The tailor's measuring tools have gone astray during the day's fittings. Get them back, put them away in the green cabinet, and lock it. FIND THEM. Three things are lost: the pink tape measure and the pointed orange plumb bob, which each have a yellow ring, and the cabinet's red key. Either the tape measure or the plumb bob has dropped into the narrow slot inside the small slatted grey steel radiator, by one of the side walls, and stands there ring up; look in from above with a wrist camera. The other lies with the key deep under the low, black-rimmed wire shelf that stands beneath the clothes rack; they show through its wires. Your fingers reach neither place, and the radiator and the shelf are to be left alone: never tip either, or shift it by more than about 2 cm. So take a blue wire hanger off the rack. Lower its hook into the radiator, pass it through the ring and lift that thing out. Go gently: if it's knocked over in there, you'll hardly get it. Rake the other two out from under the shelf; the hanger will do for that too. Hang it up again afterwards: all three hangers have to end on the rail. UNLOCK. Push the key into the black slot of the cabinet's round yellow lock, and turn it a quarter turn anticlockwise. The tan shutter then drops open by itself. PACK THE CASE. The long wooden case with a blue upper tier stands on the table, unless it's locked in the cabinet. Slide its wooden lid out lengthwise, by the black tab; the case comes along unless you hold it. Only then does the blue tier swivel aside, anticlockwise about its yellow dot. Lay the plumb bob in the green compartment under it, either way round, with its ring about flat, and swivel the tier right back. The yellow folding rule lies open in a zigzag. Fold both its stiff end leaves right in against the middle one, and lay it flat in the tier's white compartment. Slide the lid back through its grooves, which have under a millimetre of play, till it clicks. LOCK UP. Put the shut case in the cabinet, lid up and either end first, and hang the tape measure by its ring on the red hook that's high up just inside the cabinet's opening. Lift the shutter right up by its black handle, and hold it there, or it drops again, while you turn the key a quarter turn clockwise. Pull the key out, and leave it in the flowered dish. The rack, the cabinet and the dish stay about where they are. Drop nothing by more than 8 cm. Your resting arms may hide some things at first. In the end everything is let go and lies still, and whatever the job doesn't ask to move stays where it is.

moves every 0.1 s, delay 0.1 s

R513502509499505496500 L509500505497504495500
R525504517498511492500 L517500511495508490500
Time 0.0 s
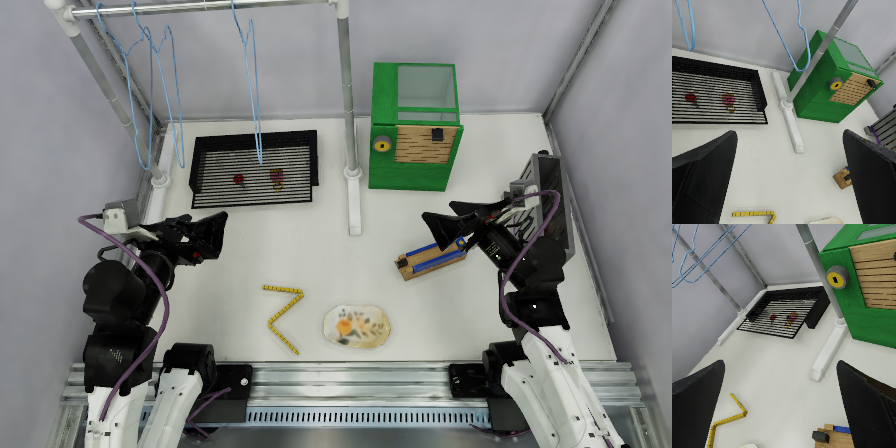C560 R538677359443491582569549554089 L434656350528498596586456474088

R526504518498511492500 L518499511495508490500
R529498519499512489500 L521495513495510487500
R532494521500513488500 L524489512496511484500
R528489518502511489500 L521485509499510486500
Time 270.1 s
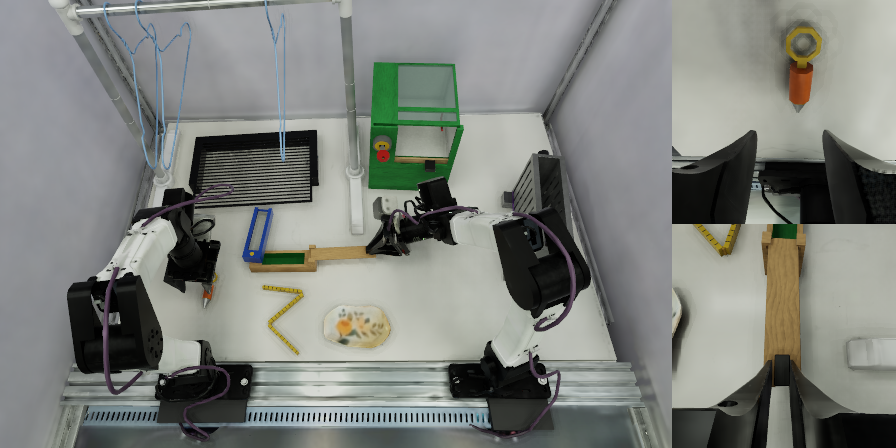C560 R508731364408539497498502600012 L410731346495600505599505491054

L509497504503502494500
L508497503502502495494
L506498502501501496494
L504499501500500498495
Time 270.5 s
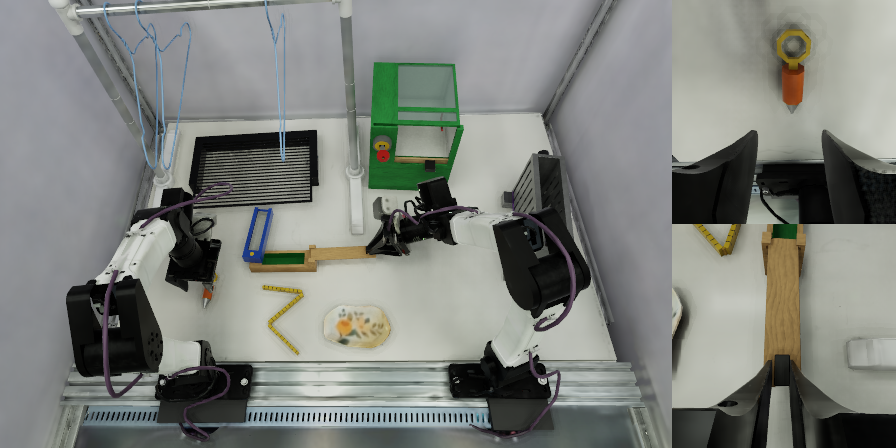C560 R508731364408539497498502600012 L412731347499600507599501489051

L502499501
hold
hold
hold
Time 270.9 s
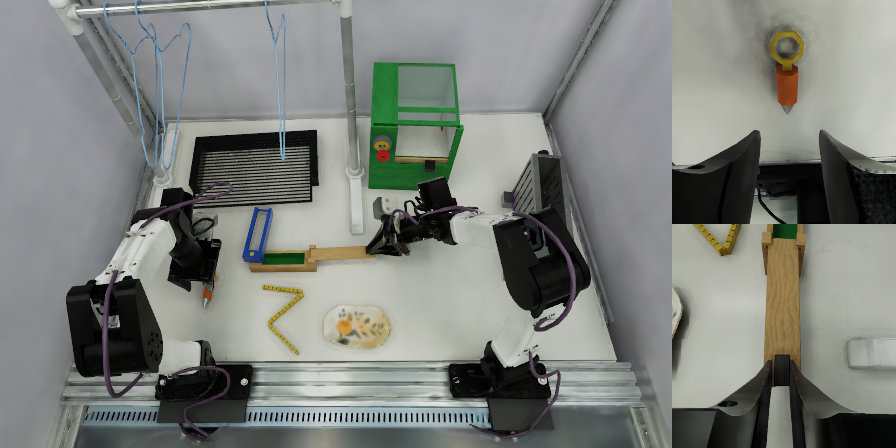C560 R508731363408539497498502600012 L412731347501600507599500489048

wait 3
L499510502
L498519502
L498526503
L498525500
L498524498499500500500
L498521499
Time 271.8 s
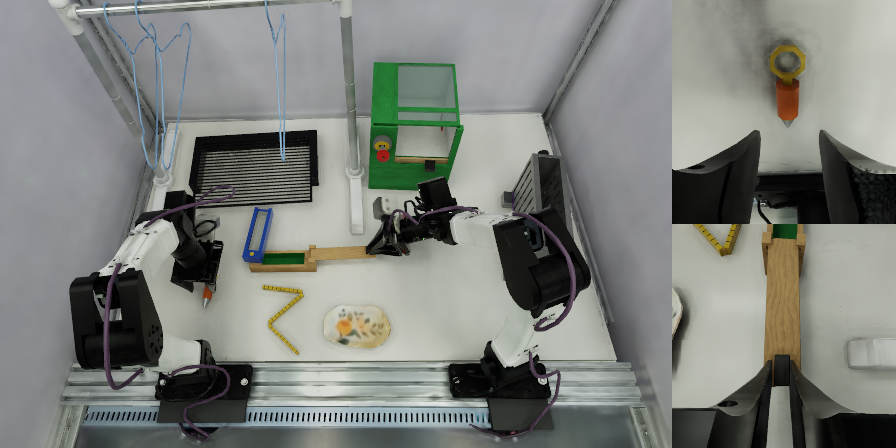C560 R508731363408539497498502600012 L412735348501600507599500489048

L498522498
L498521497
L498519497499500500493
L498518497499500500493
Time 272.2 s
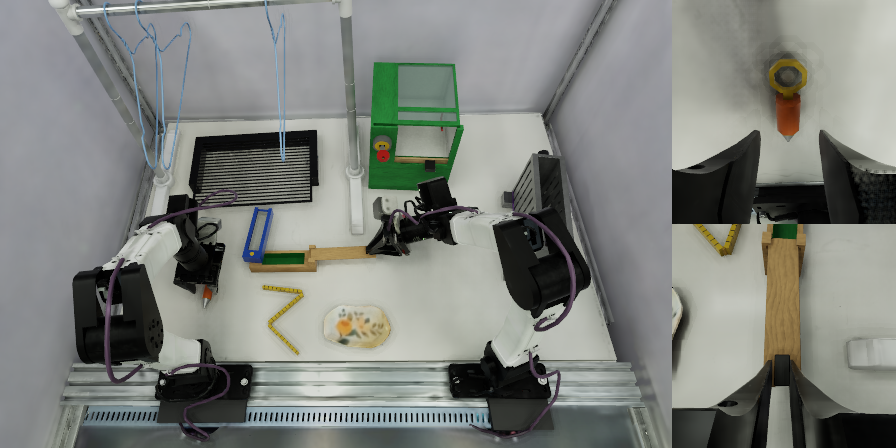C560 R508731363408539497498502600012 L412739349501600508599500489048

L498518497499500500495
L498518496
L498515495
L499512495
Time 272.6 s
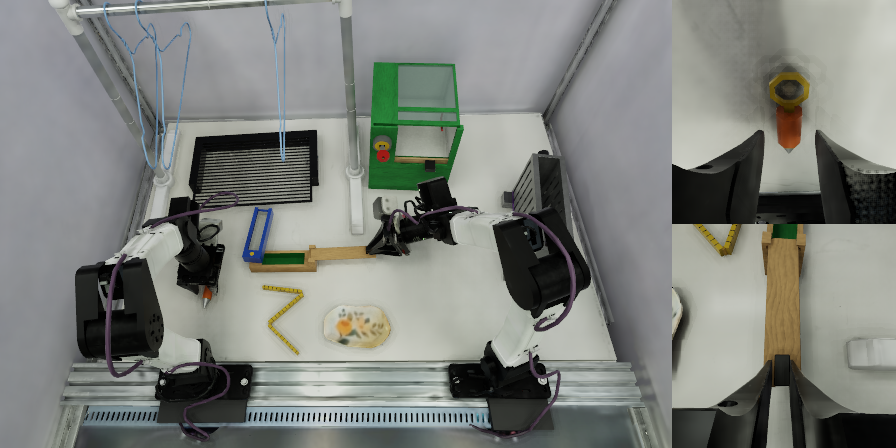C560 R508731363408539497498502600012 L412742349501600509599500489042

L499510494
L499509493
L499509492
L499509492
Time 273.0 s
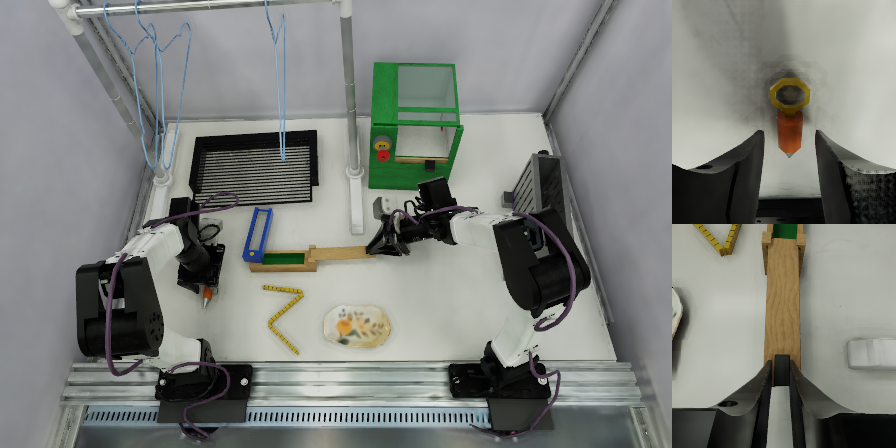C560 R508731363408539497498502600012 L412742350501600510599500489042

L499508493
L499505496
hold
hold
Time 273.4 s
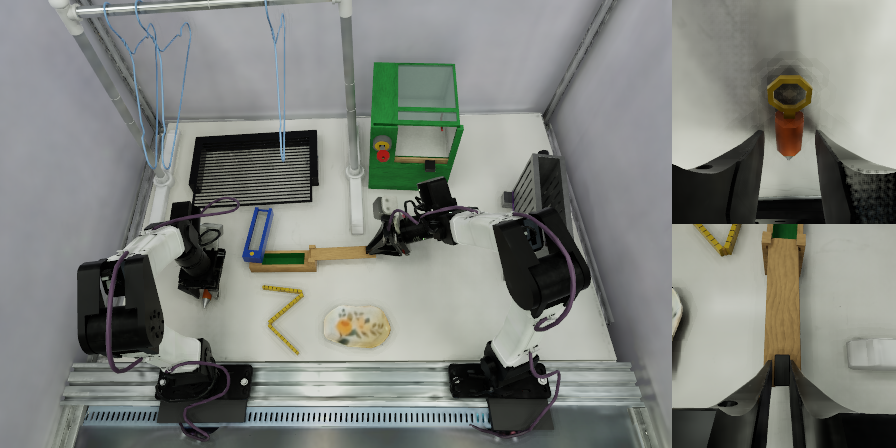C560 R508731363408539497498502600012 L412744348501600507599499490042

L499499500500501501460
L499499500500501500460
L499499500500501500471
L500499500500500500481
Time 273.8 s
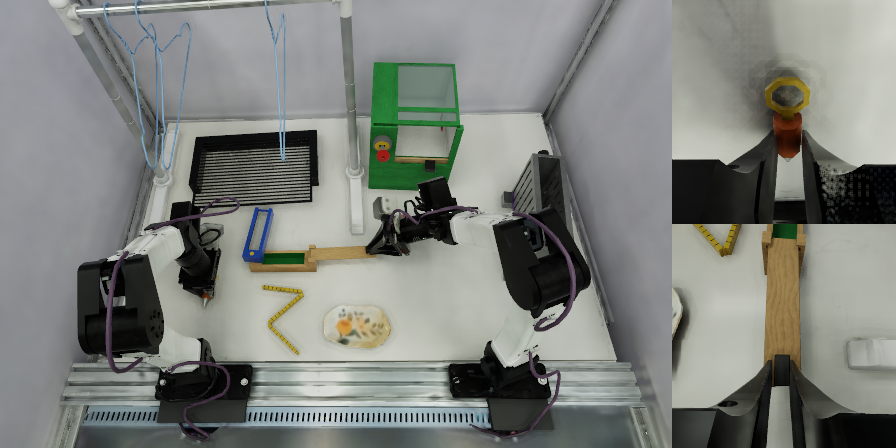C560 R508731364408539497498502600012 L412744348502600508599499489020

L500499499500500501481
L500499499500500501481
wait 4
L504479503500503500490
L508458505500507500490
L512445510501512501490
L516440514502516501490
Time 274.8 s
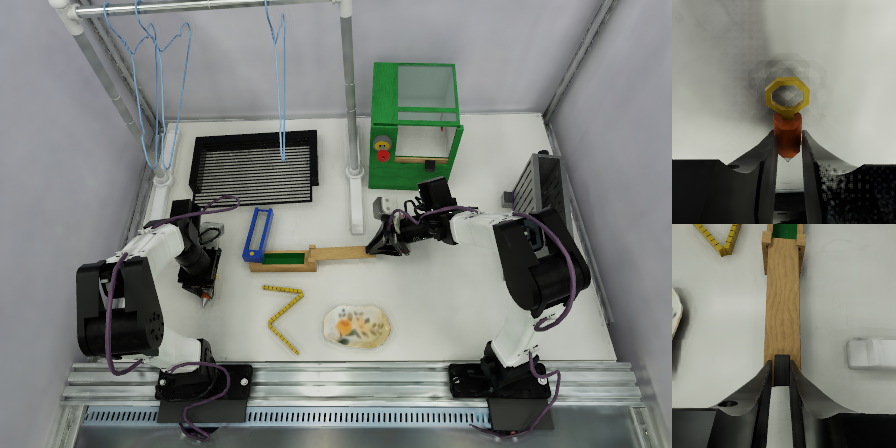C560 R508731364408539497498502600012 L413740348502600506599499486020

L519453509501520501490
L521466502498523501490
L522476500497525501490
L523479504499526501490
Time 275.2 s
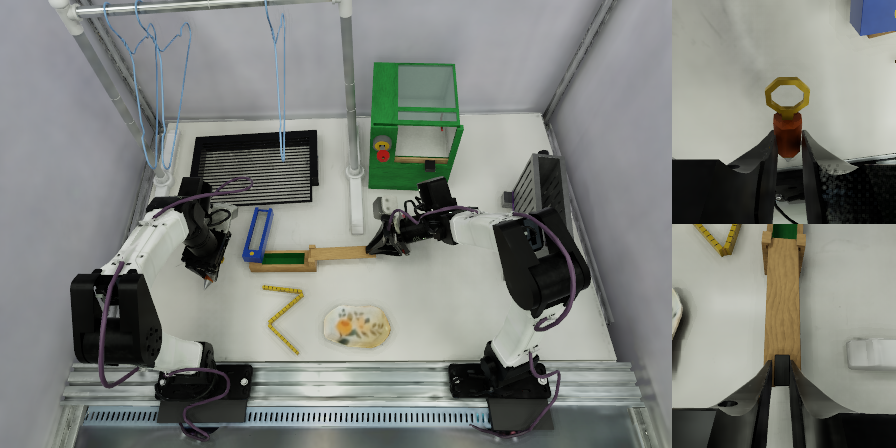C560 R508731364408539497498502600012 L420728352502600509594500467020

L523482509501526501490
L524486511501526501490
L524490511501527501490
L525492512500527501490
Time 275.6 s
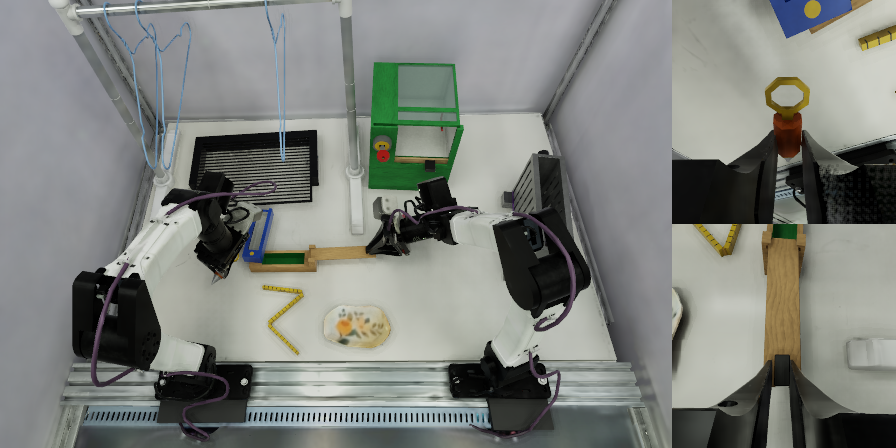C560 R508731364408539497498502600012 L428724353504600508583501444020

L525493513501527501490
L526493514501527500490
L526493515501527500490
L526493515501527500490
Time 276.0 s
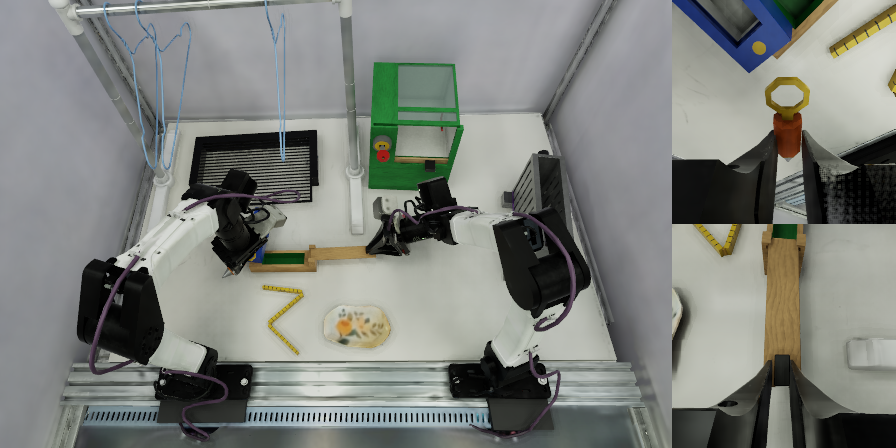C560 R508731364408539497498502600012 L436723355504600506565502424020

L527494515501527500490
L528494514501527500490
L528495514501527500490
L529496514501528500490
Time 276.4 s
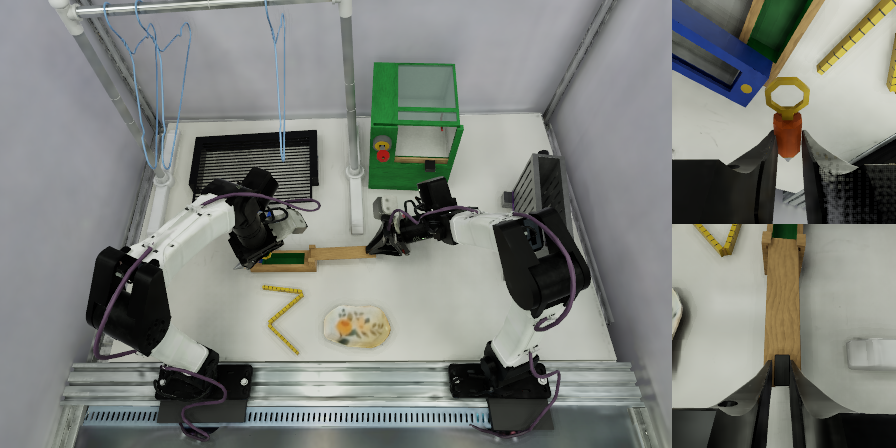C560 R508731364408539497498502600012 L444723357505600505544503410020

L530499514501528499490
L530501514501527499490
L523500513501520499490
L520503513502516498490
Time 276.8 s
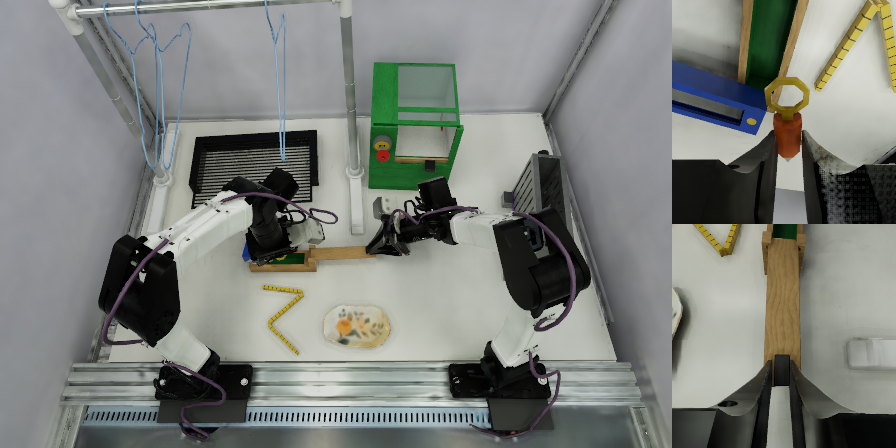C560 R508731364408539497498502600012 L452724359504600503520502402020

L517504513502512497490
L517506514502511497490
L516507514502510497490
L516506513502509497490
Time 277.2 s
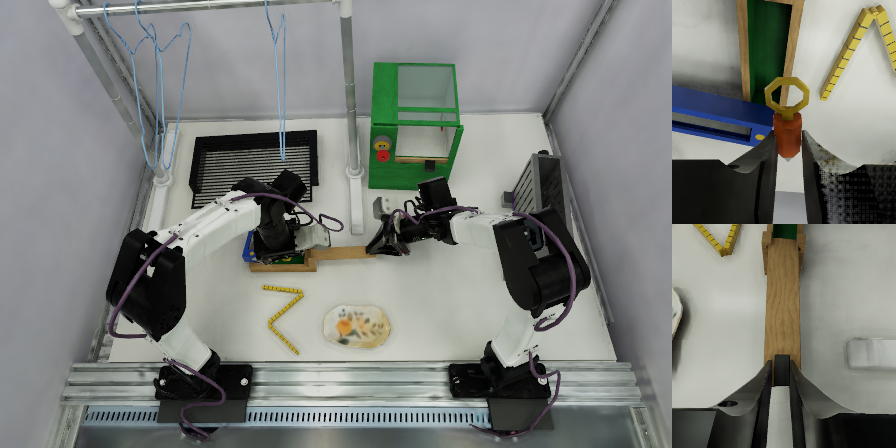C560 R508731364408539497498502600012 L454727360504600503509502400020

L516504512502508497490
L515504511502507497490
L515505510501507497490
L514504510501506497490
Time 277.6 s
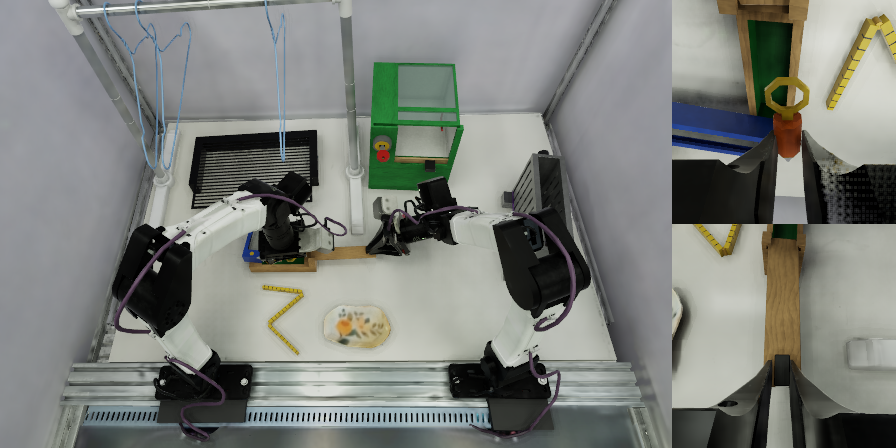C560 R508731364408539497498502600012 L456729361504600503502503400020

L512502509501505497490
L511499508501503497490
L510498508501503496490
L510498507501502497490
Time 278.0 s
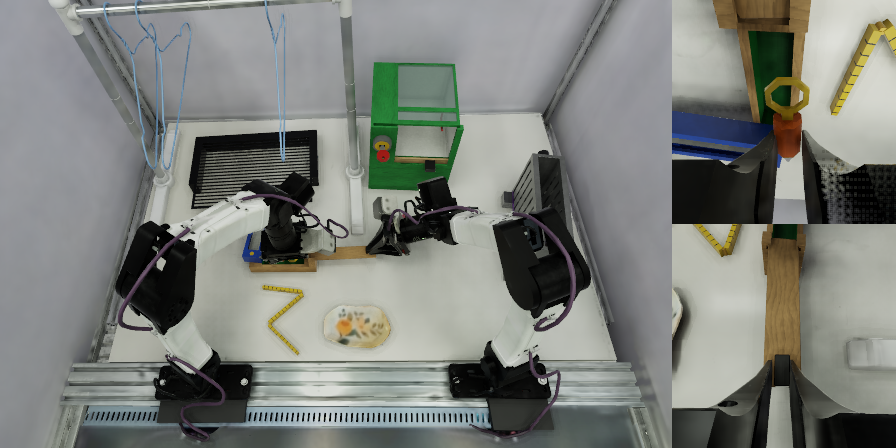C560 R508731364408539497498502600012 L457730362504600502500502400020

L510497507501502497490
L509497507501501497490
L508497505501501497490
L504498502
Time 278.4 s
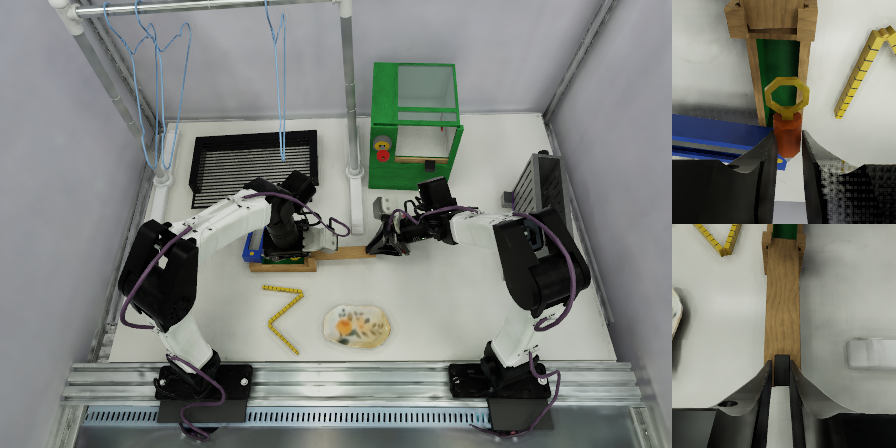C560 R508731364408539497498502600012 L459730363505600503498503400020

hold
hold
hold
hold
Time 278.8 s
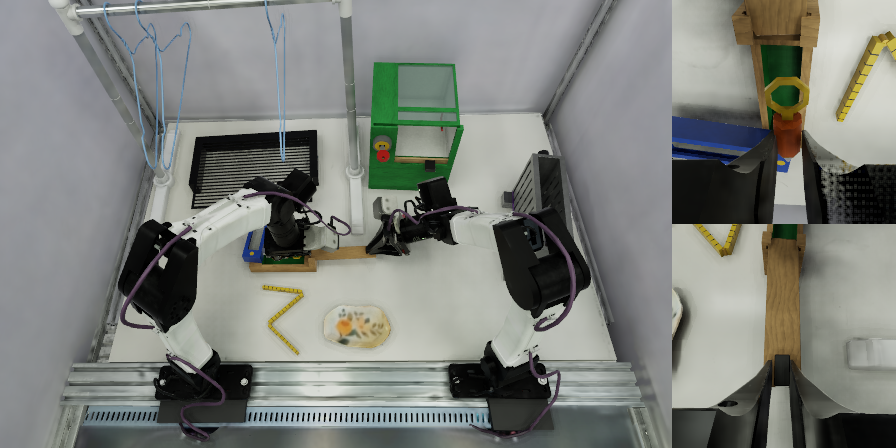C560 R508731364408539497498502600012 L459730363507600503498503400020

L499505502499500501490
L498509504498500502490
L498510505497500502490
L498510505497500502490
L498508504
L497508504498499501490
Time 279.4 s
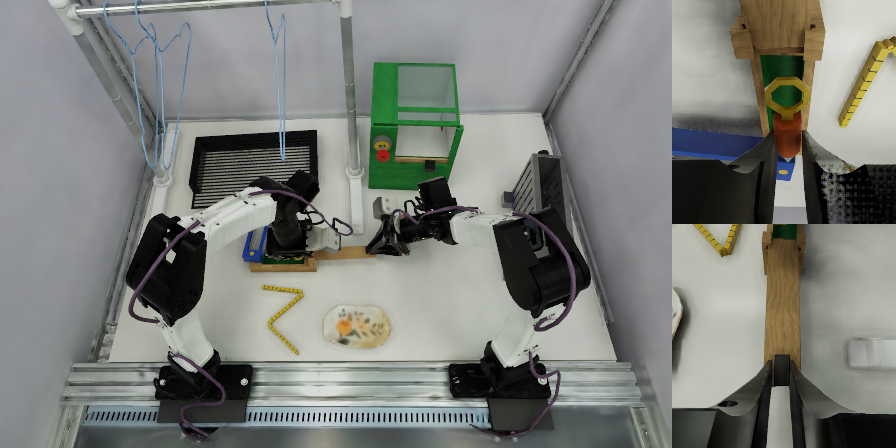C560 R508731364408539497498502600012 L460733364505600500497500400020

L496506503
L496507503498499502490
L496508502497499502490
L496508502497499502490
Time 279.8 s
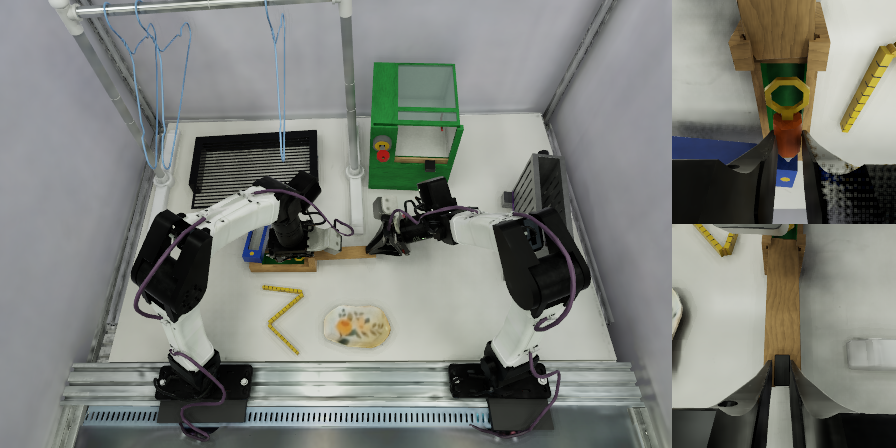C560 R508731364408539497498502600012 L460734364504600499496499400020

L495506501498499502490
L494503500
L495501501
L495500501
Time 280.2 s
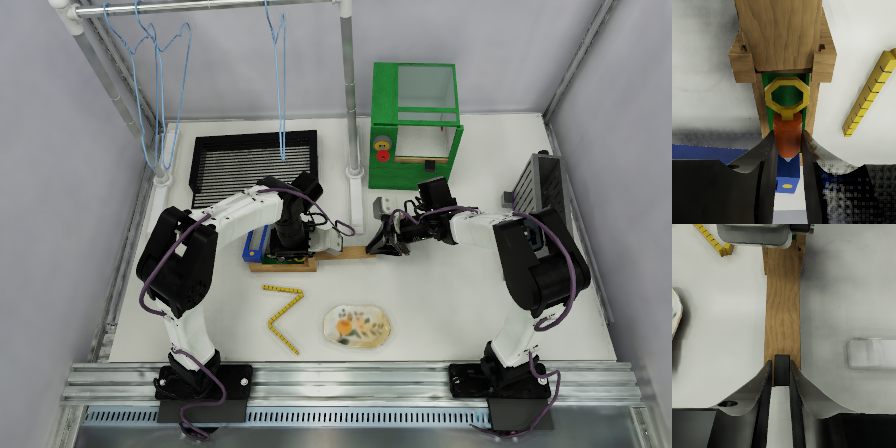C560 R508731364408539497498502600012 L460736365503600497496497400020

L495500501
L495501501
L495500501
L496500500
L497500500
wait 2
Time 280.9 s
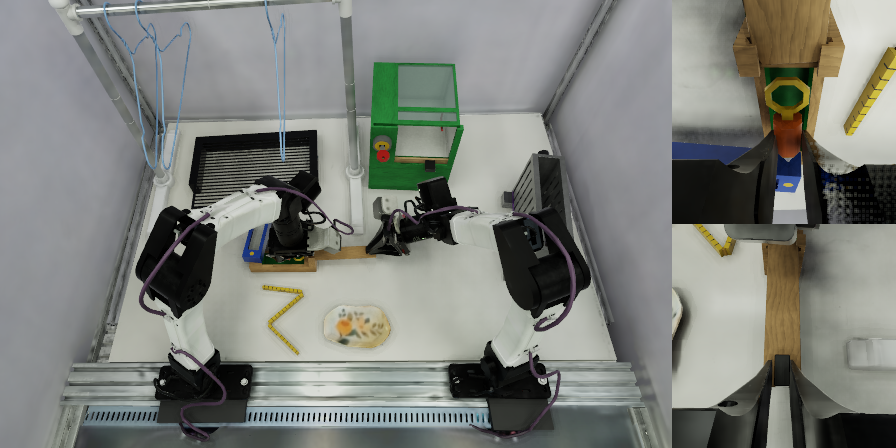C560 R508731364408539497498502600012 L460736365503600497497497400020

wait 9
L499503499499499500490
L498506499498499501490
L498509499497499501490
L498511498496499502490
L499508498497500501490
L501504499
hold
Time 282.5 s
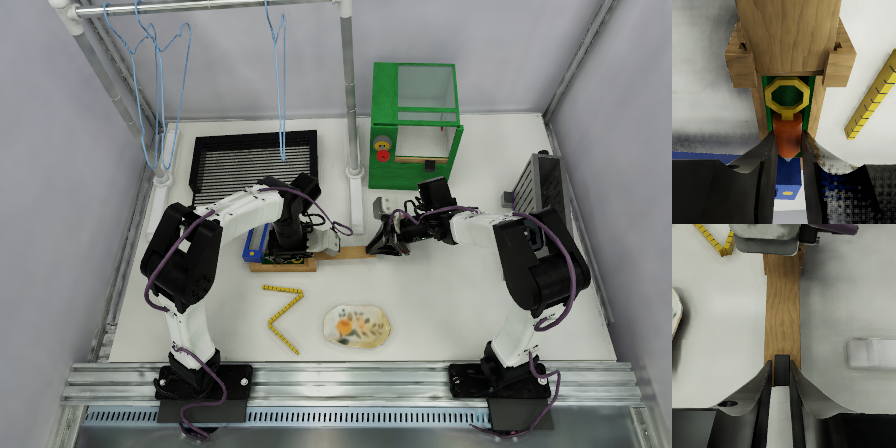C560 R508731364408539497498502600012 L458739365501600494498494400020

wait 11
L501501500500500500504
hold
hold
hold
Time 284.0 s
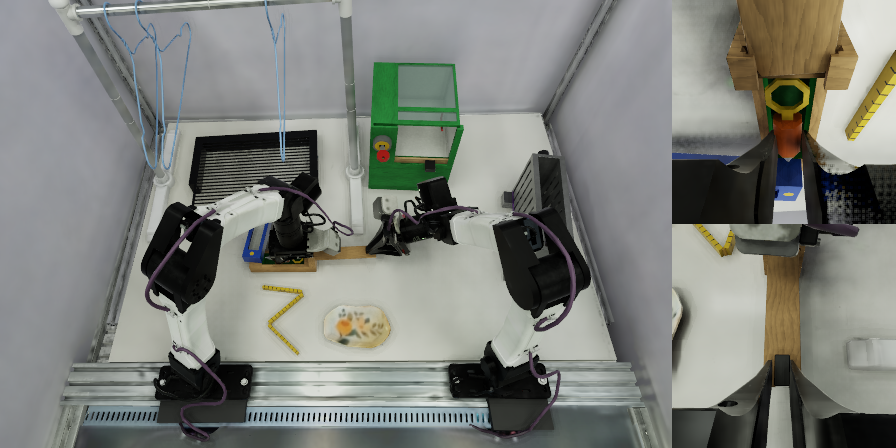C560 R508731364408539497498502600012 L459739365501600494498494400020

hold
L500500499500500500514
L500499499500500500507
L500499500500500500505
hold
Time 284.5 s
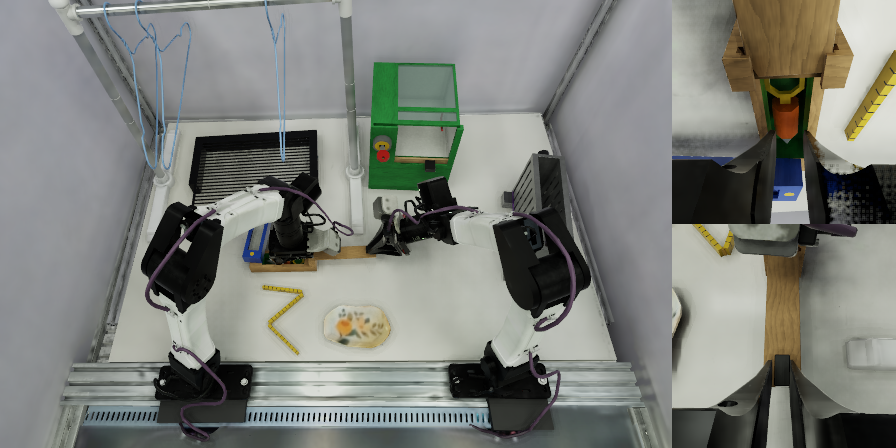C560 R508731364408539497498501600012 L459739365501600494497494400022

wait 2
L499489499
L497479499
L493472496500497500505
L488467492500494500500
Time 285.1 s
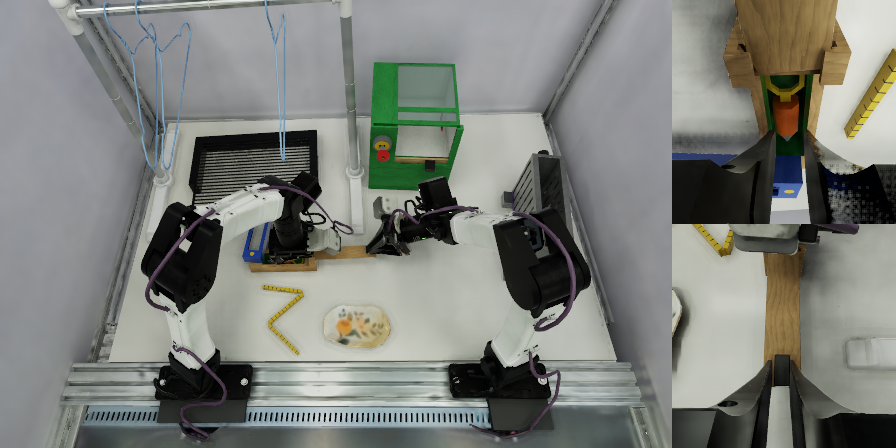C560 R508731364408539497498501600012 L459738365501600494497494400025

L481473485500486501508
L476478481499479502507
L475485479499473502511
L473491476498471503507
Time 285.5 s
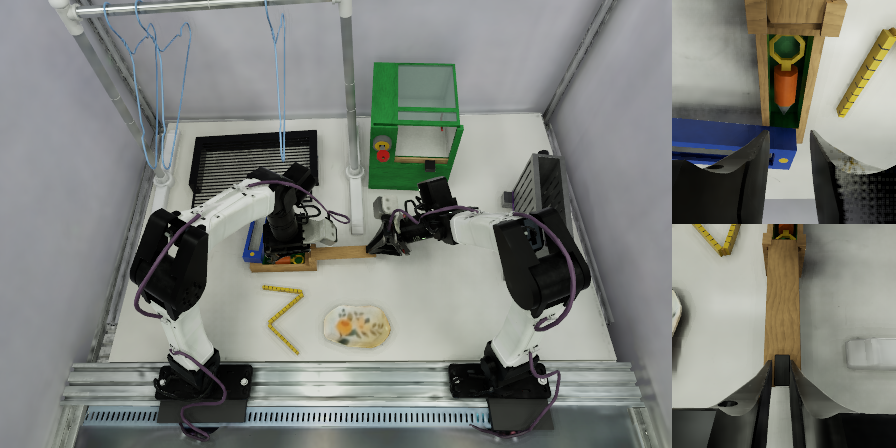C560 R508731364408539497498501600012 L457730365503600497508497400034

L473495474497469504511
L474495476497469504507
L476495479497469504511
L477496481498469504507
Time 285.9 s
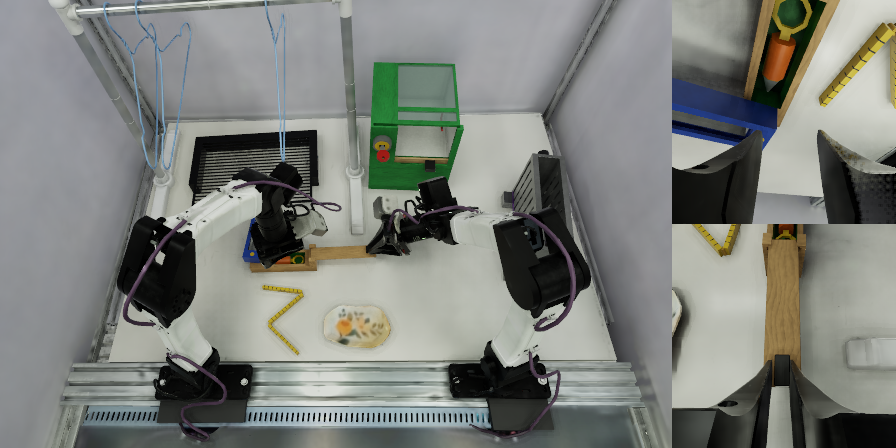C560 R508731364408539497498501600012 L451728362503600497533496406046

L479496482498468504511
L480497483498468504506
L481496486498468504510
L482497488498469504507
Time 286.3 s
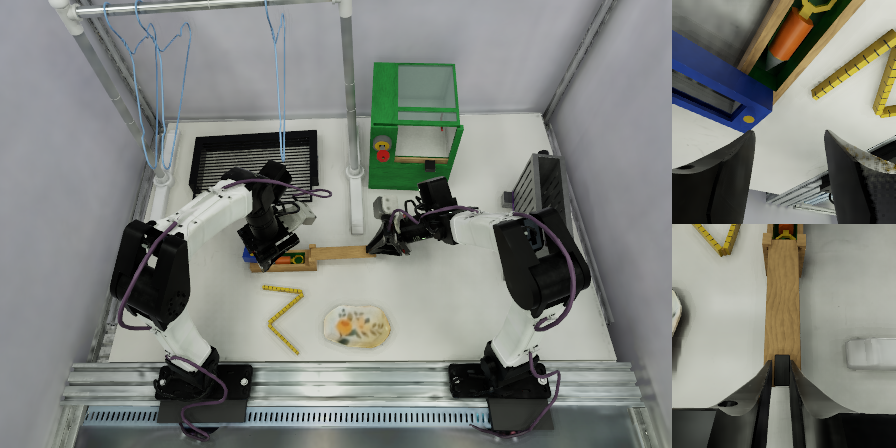C560 R508731364408539497498501600012 L448727361504600498558496419058

L483497490498469504511
L484496493498469504507
L485495497498469504510
L487494500499468504507
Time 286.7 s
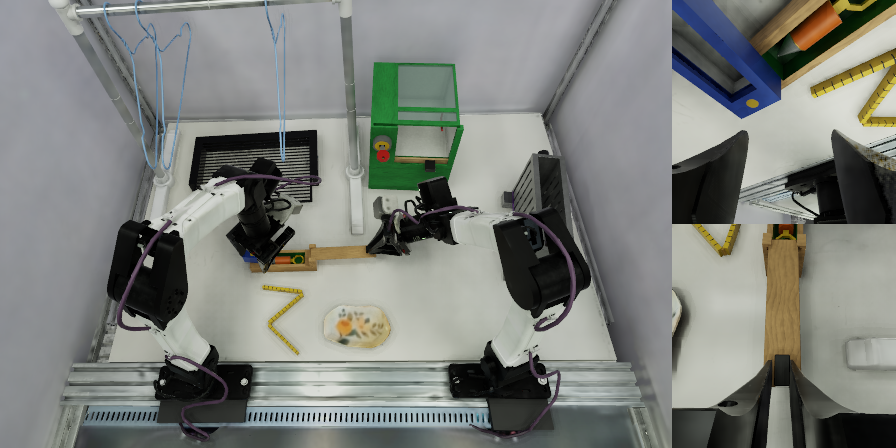C560 R508731364408539497498501600012 L444727360503600497578496438070

L489494505499470503505
L490496506499472503500
L491499505498476504500
L491501503497479504500
